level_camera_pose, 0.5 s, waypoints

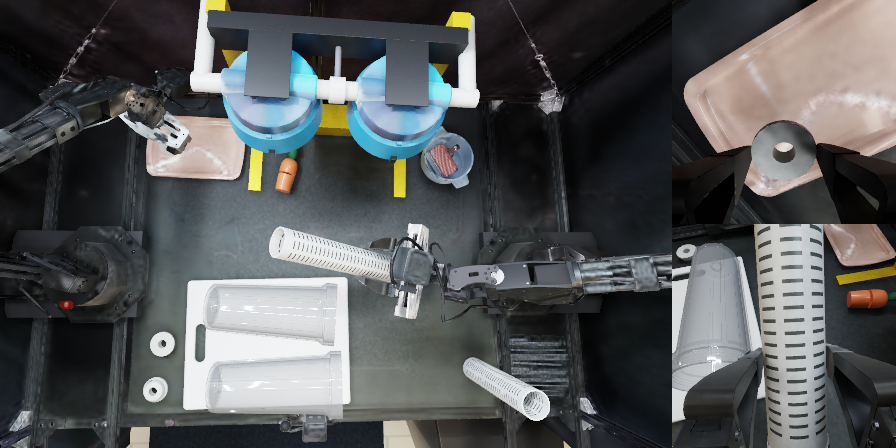R 81 650 24, -82 55 15, 19 0 98, 48. L -329 799 295, -1 100 -2, 86 0 -50, 50. Camera 856, 5 99 14, 100 -5 0
R520663256418555515519500598048 L418700324499600498586500450050

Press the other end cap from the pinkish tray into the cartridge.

R520663256418555515518499598030 L419697325500600500586500450035
